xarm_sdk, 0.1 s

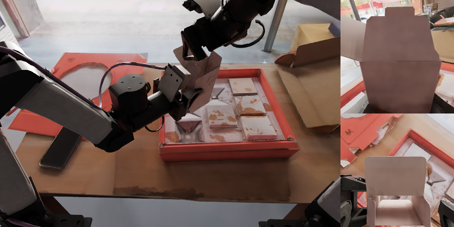R 321 -64 299, 46 38 -81, 65 -76 1, 89. L 306 -44 197, 65 -76 -2, -75 -64 -17, 42. Camera -152 -14 579, 69 4 -73, 3 -100 -3
right.set_servo_cartesian([321.2, -63.8, 299.0, 179.3, -36.3, 40.7])
right.set_gripper_position(844)
left.set_servo_cartesian([305.9, -43.9, 197.1, -95.6, -80.3, -133.9])
left.set_gripper_position(402)

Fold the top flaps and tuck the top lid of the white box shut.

right.set_servo_cartesian([317.7, -66.2, 331.1, 179.4, -50.8, 41.2])
right.set_gripper_position(850)
left.set_servo_cartesian([306.0, -43.9, 197.1, -93.4, -73.0, -136.0])
left.set_gripper_position(353)
